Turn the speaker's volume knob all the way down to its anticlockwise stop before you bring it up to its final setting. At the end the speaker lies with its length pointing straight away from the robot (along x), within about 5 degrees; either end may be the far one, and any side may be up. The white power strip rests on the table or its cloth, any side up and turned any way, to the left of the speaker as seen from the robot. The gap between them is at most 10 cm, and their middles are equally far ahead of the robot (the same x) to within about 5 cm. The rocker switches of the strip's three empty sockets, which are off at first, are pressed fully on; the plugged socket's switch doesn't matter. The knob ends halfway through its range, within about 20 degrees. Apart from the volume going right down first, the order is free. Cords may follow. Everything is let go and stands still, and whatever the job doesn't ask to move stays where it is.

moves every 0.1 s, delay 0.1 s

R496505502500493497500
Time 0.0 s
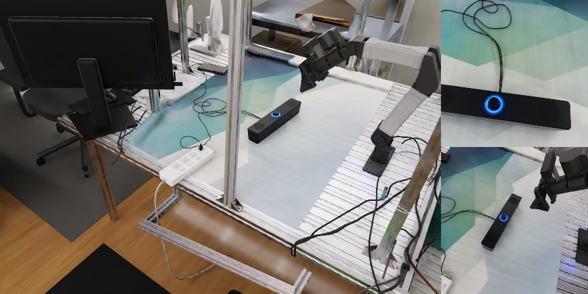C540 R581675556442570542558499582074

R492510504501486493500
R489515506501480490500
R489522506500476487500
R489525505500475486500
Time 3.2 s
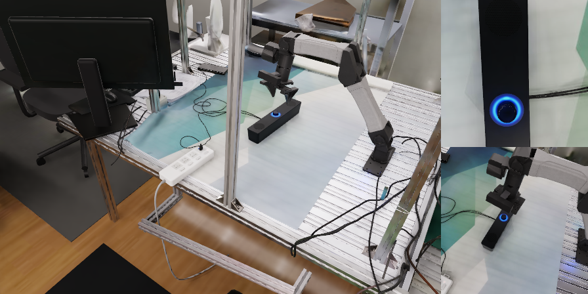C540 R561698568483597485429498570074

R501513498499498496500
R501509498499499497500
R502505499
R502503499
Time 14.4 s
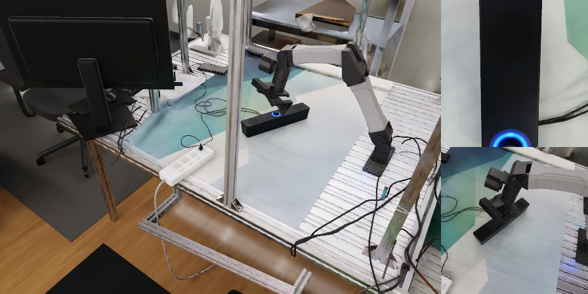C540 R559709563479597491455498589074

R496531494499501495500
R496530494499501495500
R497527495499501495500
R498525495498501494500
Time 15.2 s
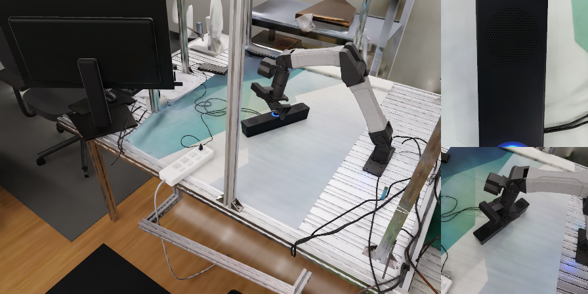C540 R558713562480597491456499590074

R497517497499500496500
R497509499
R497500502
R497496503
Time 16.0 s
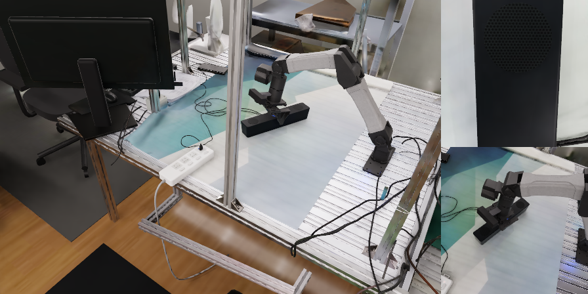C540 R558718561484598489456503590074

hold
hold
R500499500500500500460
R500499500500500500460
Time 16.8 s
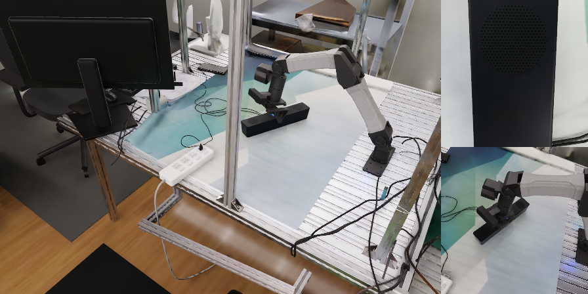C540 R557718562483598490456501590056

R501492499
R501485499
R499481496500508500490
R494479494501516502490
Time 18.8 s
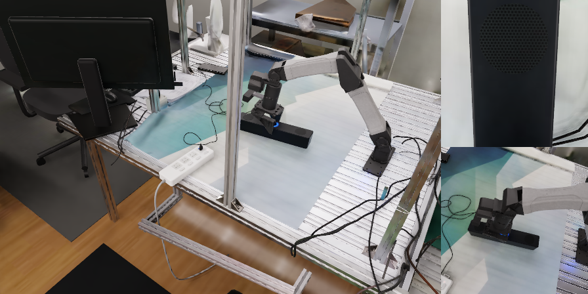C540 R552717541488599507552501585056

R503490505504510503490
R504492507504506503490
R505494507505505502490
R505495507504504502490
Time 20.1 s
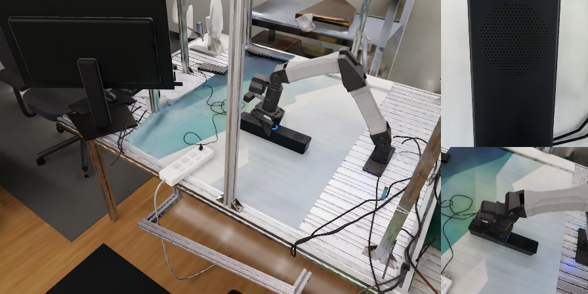C540 R551718539485598509558501581056

R505499506503503499490
R505499506502503499490
R504499505
R504499505
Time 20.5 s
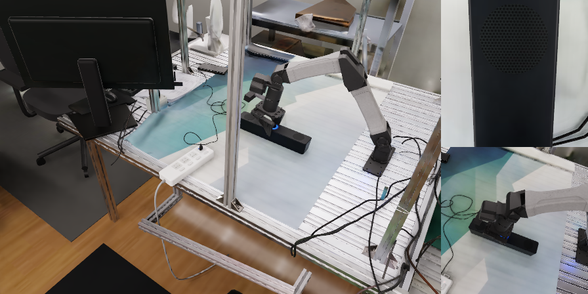C540 R551718540485598510560501580056

R503499504
R503499504
R502499504
R502500504
R502499503
R502499503
R502499503
R502500503
R502500503
R501500502
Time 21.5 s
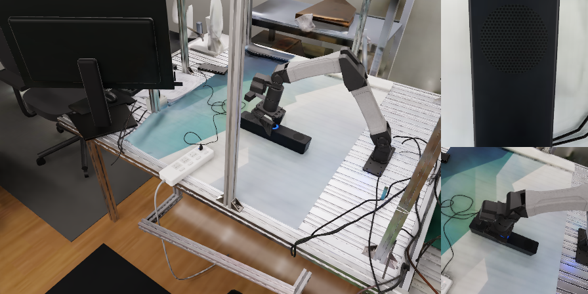C540 R551718540485598511561500579056

R501500501
hold
hold
hold
R500500500501498500520
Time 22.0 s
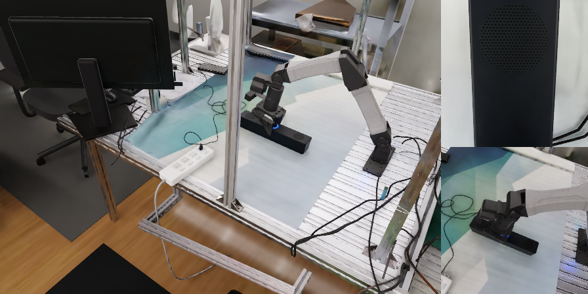C540 R552718541485598511562500578056

R500500499501498500520
R500500499500498500519
R496498493497498502500
R493498490496498502500
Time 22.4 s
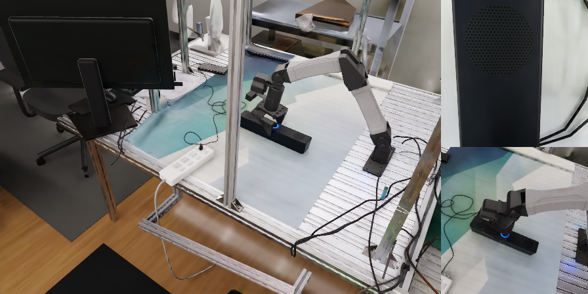C540 R554718543488598516562495578075

R494498490496498502500
R494498491496498502500
R494487492496499502500
R495475493497499502500
R491466497499500504500
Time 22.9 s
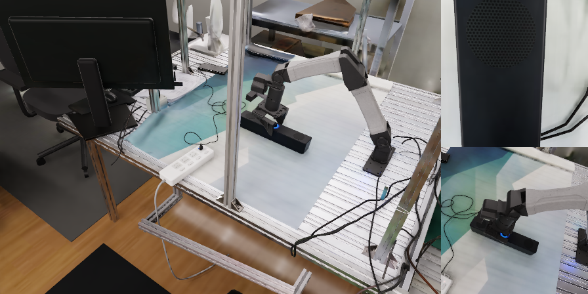C540 R555717542490599513561496579075

R489462499500500505500
R490471499500492505500
R490483499500484505500
R493493497499478503500
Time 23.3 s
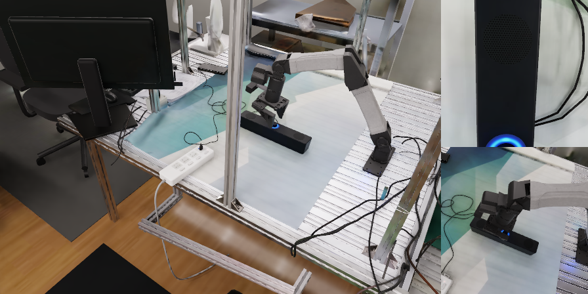C540 R554708542488598513559497581075

R495496497499475502500
R494497497499473502500
R494497496499472502500
R494497496499472502500
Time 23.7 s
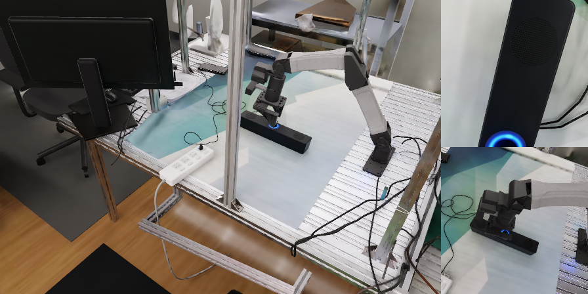C540 R554707543485599509538498592075

R493497496499472502500
R493497496499471502500
R493497495499471502500
R493498495499471502500
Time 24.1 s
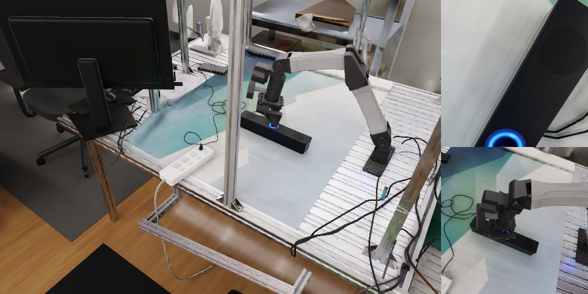C540 R554707543484599503513499599075

R493498495499471502500
R493498494499471502481
R492498494499471502481
R492498494499471503495
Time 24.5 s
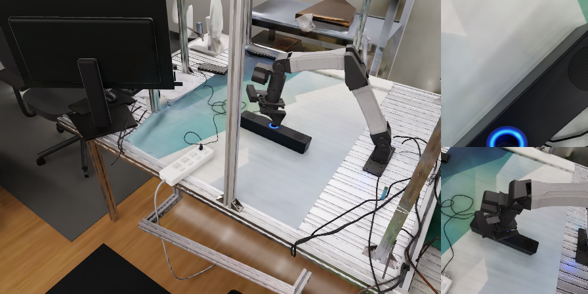C540 R554707543484599498485500599055

R491498494499470503507
R492501495499478502500
R493503494499486502500
R492505494499493502500
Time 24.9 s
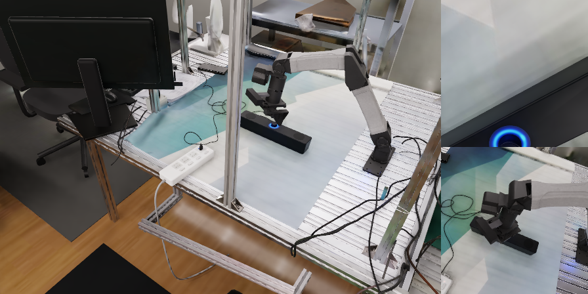C540 R554707543484599493462500592056

R493508494499496501500
R495508494
R496508493
R497508493
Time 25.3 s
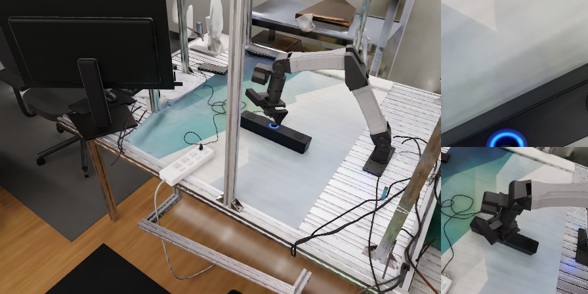C540 R553707543483598493458499591056

R498508493
R498508493
R498508493
R498507493
R499506495
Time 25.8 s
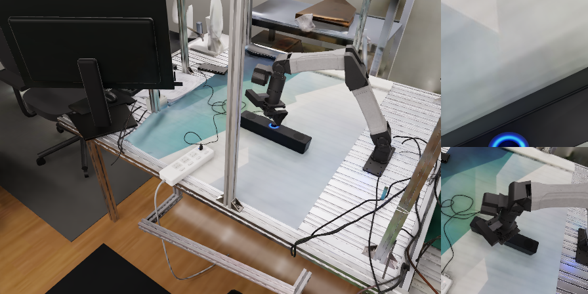C540 R553708542483598492457500590056

R500505498
R501505500
R501504500
R501504500
R501504501
R500504501
R500504501
R500503501
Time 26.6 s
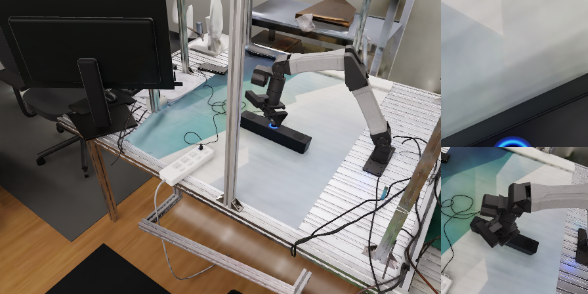C540 R552709541483598491457500590056

hold
hold
hold
R500499500500501501495
R500499501500501501495
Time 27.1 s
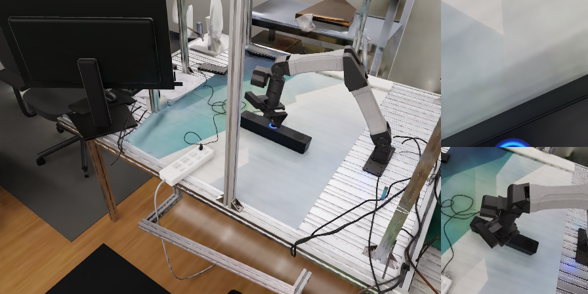C540 R552709541484598491457501590054

R501499500500501500495
R501499500500500500495
R501499500500500500495
R501499500500500500495
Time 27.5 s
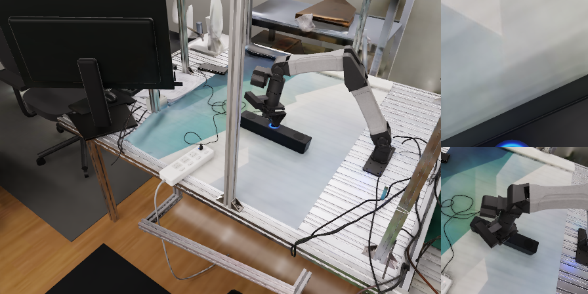C540 R552709541483598491457500590042

R501499500500500500495
R501499500500500500495
R501499500500500500495
R500498500500500500495
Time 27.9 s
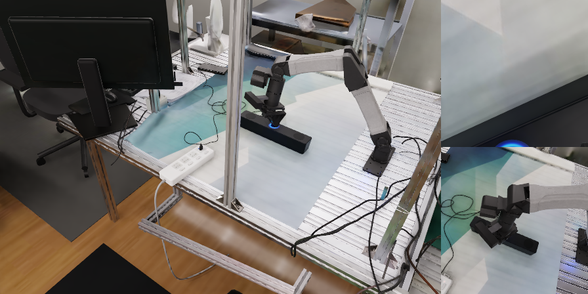C540 R552710541483598491457501590033

R500498500500500500495
R500498500500500500495
R500498500500500500495
R500498500500500500495
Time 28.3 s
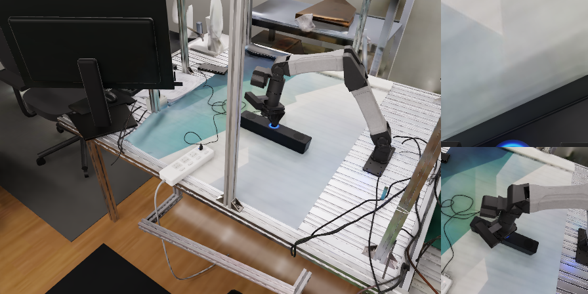C540 R552710541483598491457501590023

R500498500500500500495
R499498500500500501495
R499498501500500501495
R499498500500500501495
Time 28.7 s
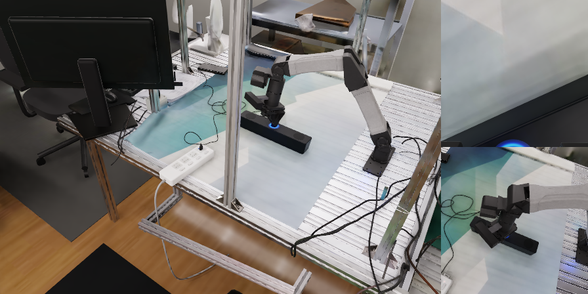C540 R552710541484598491457501590022

R499498500500500501508
hold
hold
hold
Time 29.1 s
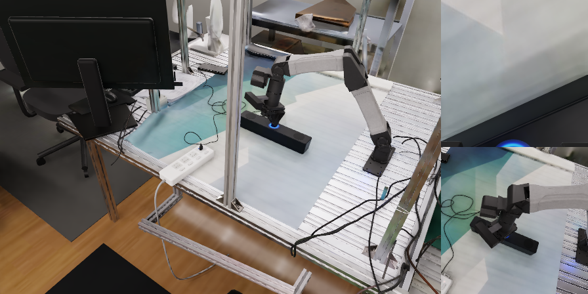C540 R552710541484598491457501590022

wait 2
R500501500500494500500
R500504500500488501500
R499504499500483501500
R500504499500480500500
R500500500500500500500
R500500500500500500500
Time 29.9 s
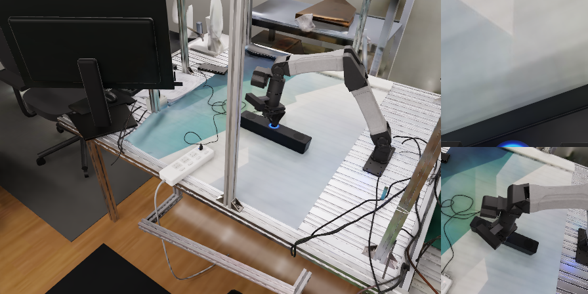C540 R552710541484598489448501585022

hold
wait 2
R500502500500494500500
R501505501500488499500
R501504501500483499500
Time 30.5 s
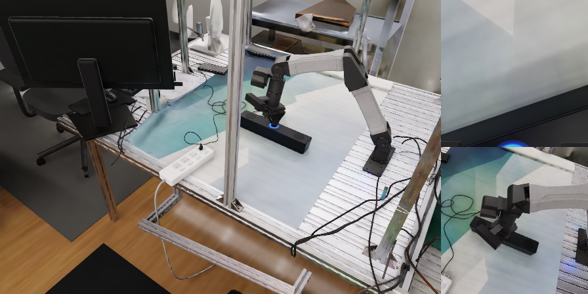C540 R552710541484598489447501585022

R500500500500500500500
R500500500500500500500
hold
hold
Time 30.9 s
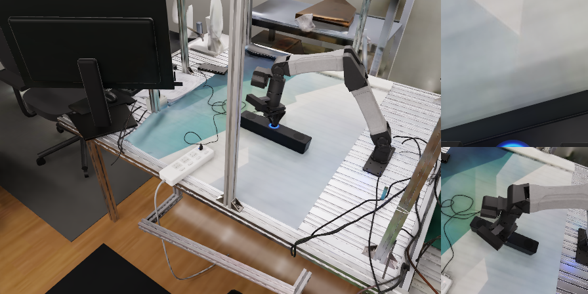C540 R552710541485598488443501582022

hold
R501502500500495499500
R500504500500489499500
R500504500500484500500
R499504501500481500500
R500500500500500500500
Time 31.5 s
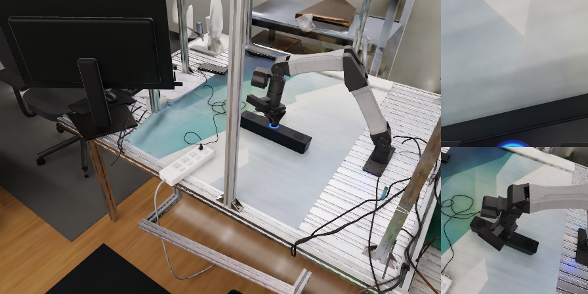C540 R552710541485598487438501578022

R500500500500500500500
hold
hold
hold
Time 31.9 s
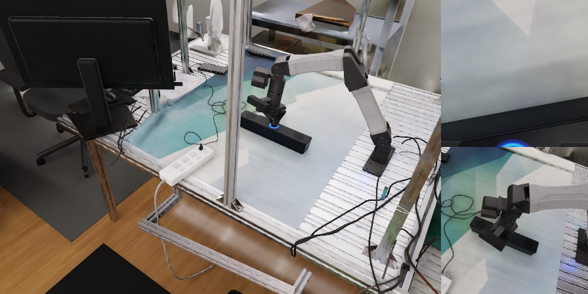C540 R553710541486598487436501577022

R500502500500507499500
R499504500500514500500
R500504500500522499500
R501504500500526499500
R501504500500529499500
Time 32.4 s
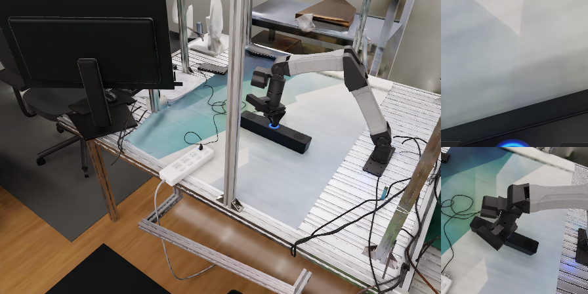C540 R552710541484598489446501584022

R501504500500530499500
R501504500500530499500
R501504500500531500500
R501504500500531500500
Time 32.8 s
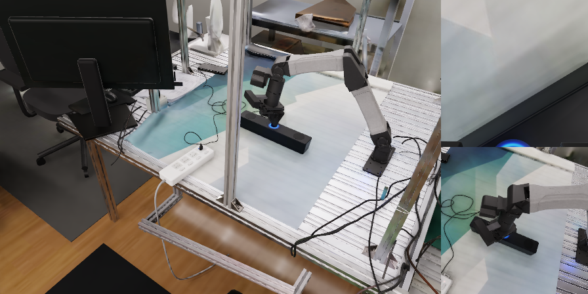C540 R552710541483598494471501596022

R501504499500531500500
R501504499500531500500
R501504500500531500500
R502504500500531499500
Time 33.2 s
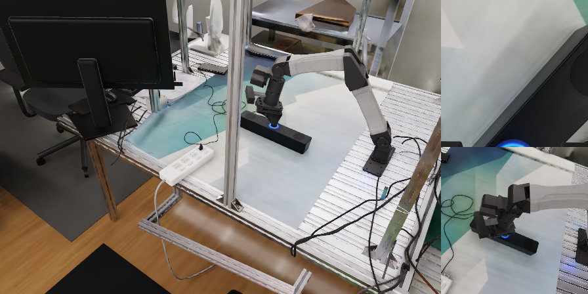C540 R552710541482598500501500600022

R502504500500531499500
R501504500500531499500
R501504500500531499500
R501504500500531500500
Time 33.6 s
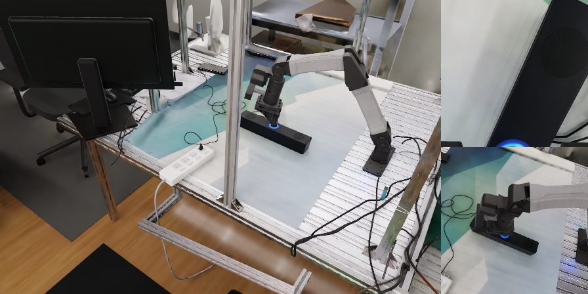C540 R552710541482598505529500596022

R501504500501532499500
R502504500501532499500
R502504500501532499500
R502504501501532499500
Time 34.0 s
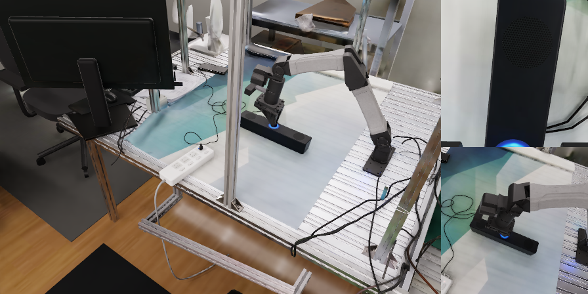C540 R552710541485598511556499583022

R502504501500531499500
R502504501500531499500
R502504500500531499500
R501504500501531499500
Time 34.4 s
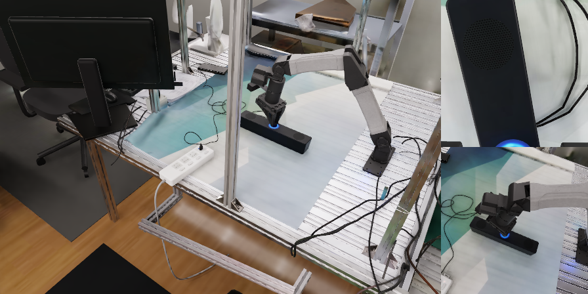C540 R552710541489598515578499562022

R500504501501531499500
R500504501501531499500
R500504501501531499500
R500504501500531499500
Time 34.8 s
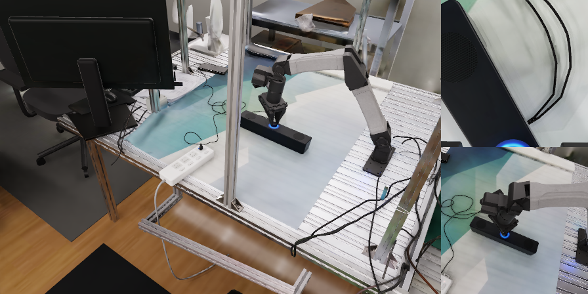C540 R552710541493598518593499536022

R500504501500531499500
R499504502501531499500
R498504503501530499500
R497504504502522499500
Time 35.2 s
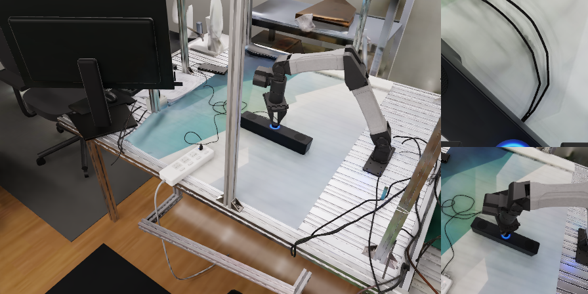C540 R553710540500598518600498507022

R495504505502513500500
R496504505502506500500
R496504505502503500500
R497504504
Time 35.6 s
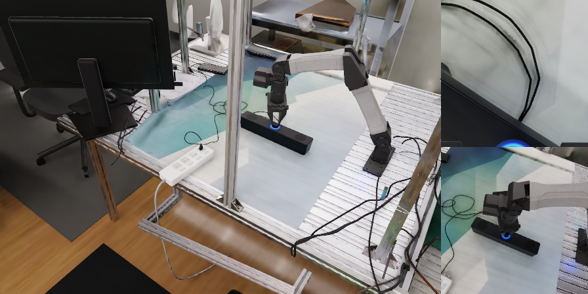C540 R553710540503598518600498493022

R497504504
R497504504
R497504504
R498504504
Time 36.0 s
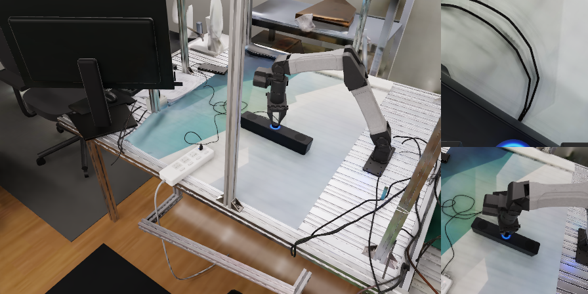C540 R553710540504598518600497492022

R498503504
R498503504
R498503503
R498503503
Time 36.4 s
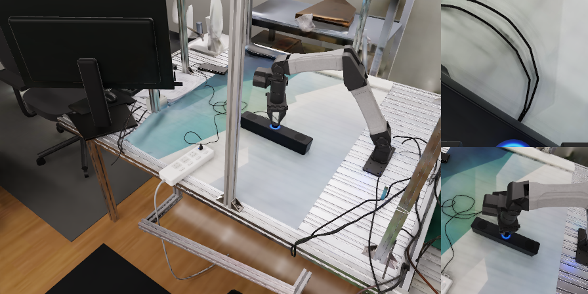C540 R553710540504598518600497492022

R498503502
R499503502
R499503502
R499503502
R499503502501500500523
R499503502501500500523
R501501500500500499513
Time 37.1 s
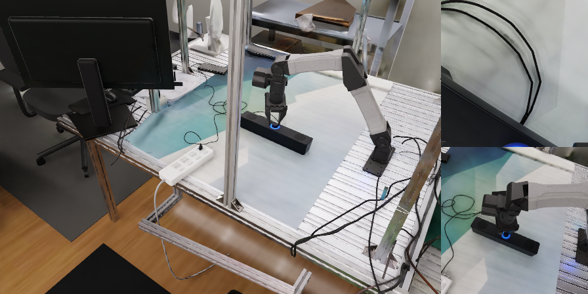C540 R553710541504598520600498492038

R501500498
R501500498
R502500498
R502487499
R502474498
R491470493503493504460
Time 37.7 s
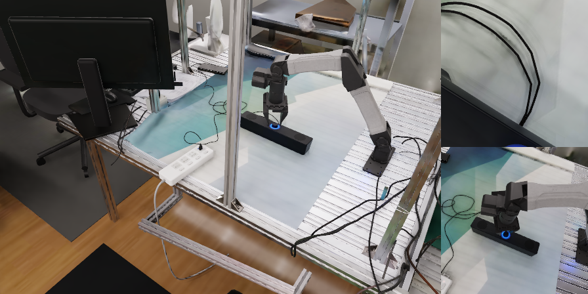C540 R553709541505598520600496491045

R480473489507486509460
R476480482509480510472
R475479476510476510493
R478478475511474510500
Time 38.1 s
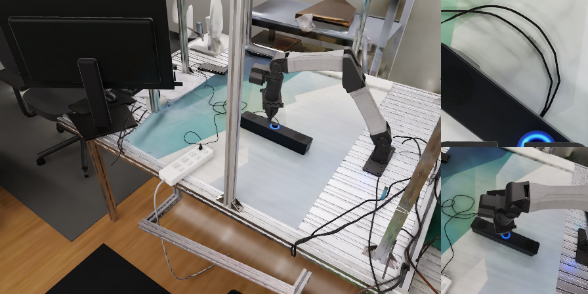C540 R545705539495596526600505501000

R482478477511474510500
R485478477512474509500
R486478477512475509500
R485480476513474508500
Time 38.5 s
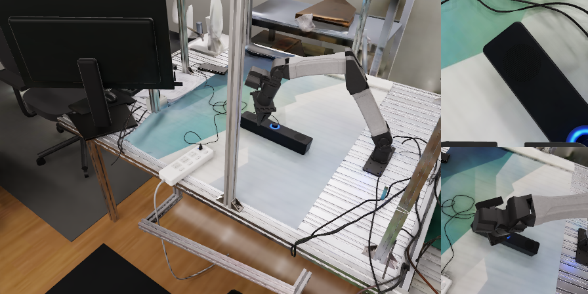C540 R534704533476591534595516526000

R486481476513474508500
R486483477513474508500
R487483478513474508500
R487483478513474508500
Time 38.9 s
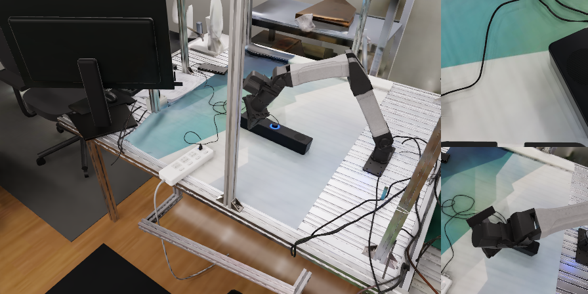C540 R524703526457583536584522550000

R486483477514474507500
R486484477514474507500
R485485476514474508500
R485489476514474507500
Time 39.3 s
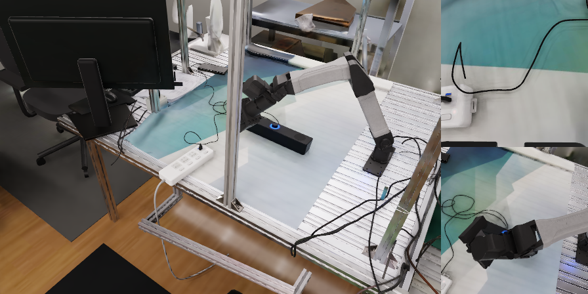C540 R514702520439572534567524570000

R486492475514473506500
R484494474514472506500
R484501473514472505500
R483508473514471504500
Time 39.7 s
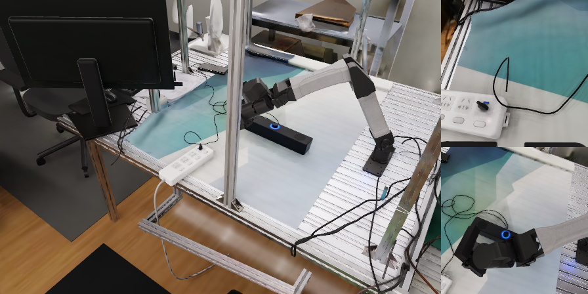C540 R505698515423557529547521586000

R482516473514471503500
R483524473514471501500
R483526472515471501500
R479523471515471503500
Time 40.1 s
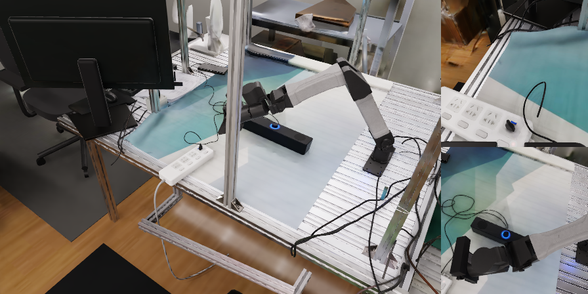C540 R495698510412545517525513596000

R476518471514472504500
R483509476510478503500
R483501479507484502500
R481495482504489502500
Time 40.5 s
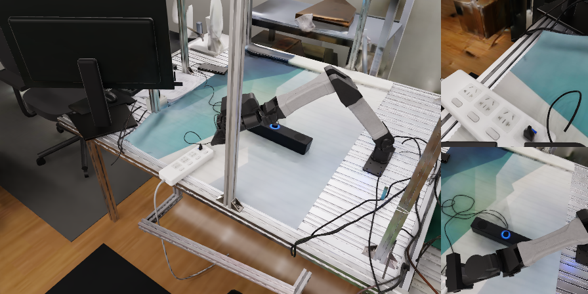C540 R489707506410542504506503600000

R479495483503492502500
R484501484502493501500
R489505485502494499500
R492505486502494499500
